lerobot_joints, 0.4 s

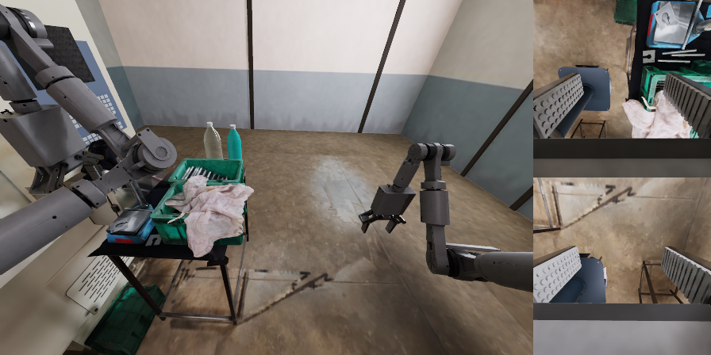R joints -60 79 118 -106 20 141 -2, 496 -415 89, -1 -1 -100, 1 -100 1, 81. L joints -14 99 -139 -94 109 149 -10, 398 434 333, -1 0 -100, 100 4 -1, 81. Torso joints 26. Base. Camera 57 1 629, 82 -1 -57, 0 -100 2
{"right_j1.pos": -60.2, "right_j2.pos": 79.1, "right_j3.pos": 118.5, "right_j4.pos": -105.8, "right_j5.pos": 19.8, "right_j6.pos": 141.2, "right_j7.pos": -1.6, "right_grip.pos": 100, "left_j1.pos": -14.4, "left_j2.pos": 99.2, "left_j3.pos": -139.2, "left_j4.pos": -93.6, "left_j5.pos": 109.4, "left_j6.pos": 149.4, "left_j7.pos": -9.9, "left_grip.pos": 100, "t1.pos": 26.0, "forward.pos": 0.0, "left.pos": 0.0, "turn_left.pos": 0.0}

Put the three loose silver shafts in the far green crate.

{"right_j1.pos": -60.2, "right_j2.pos": 79.1, "right_j3.pos": 118.5, "right_j4.pos": -105.8, "right_j5.pos": 19.8, "right_j6.pos": 141.2, "right_j7.pos": -1.6, "right_grip.pos": 100, "left_j1.pos": -14.4, "left_j2.pos": 99.2, "left_j3.pos": -139.2, "left_j4.pos": -93.6, "left_j5.pos": 109.4, "left_j6.pos": 149.4, "left_j7.pos": -9.9, "left_grip.pos": 100, "t1.pos": 26.0, "forward.pos": 13.8, "left.pos": -14.0, "turn_left.pos": 0.0}
